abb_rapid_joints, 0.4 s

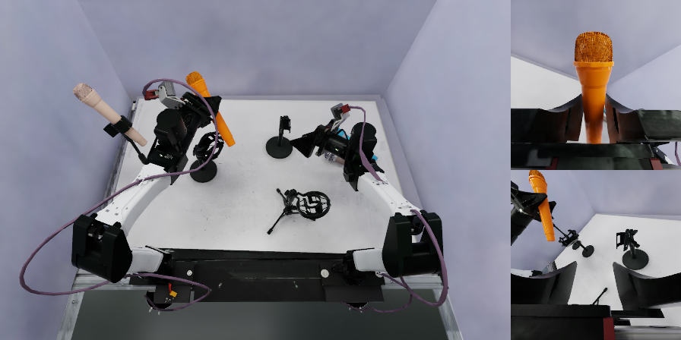R joints 6 79 47 24 -45 25, 370 -136 258, 62 78 -9, 65 -57 -50, 73. L joints -20 77 60 21 -4 -48, 430 136 362, 96 -27 6, -22 -63 74, 34. Camera -156 9 966, 50 0 -87, 0 -100 0
T_ROB_R: MoveAbsJ [5.6,78.7,47.1,23.9,-45.3,24.7], vmax, fine, tool0;
T_ROB_R: g_MoveTo 73.4;
T_ROB_L: MoveAbsJ [-20.0,77.1,60.0,21.4,-4.3,-48.1], vmax, fine, tool0;
T_ROB_L: g_MoveTo 34.4;

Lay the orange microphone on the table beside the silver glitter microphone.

T_ROB_R: MoveAbsJ [2.2,84.3,44.7,45.7,-60.6,38.1], vmax, fine, tool0;
T_ROB_R: g_MoveTo 74.1;
T_ROB_L: MoveAbsJ [-25.0,83.4,60.5,34.9,0.5,-47.2], vmax, fine, tool0;
T_ROB_L: g_MoveTo 0.0;
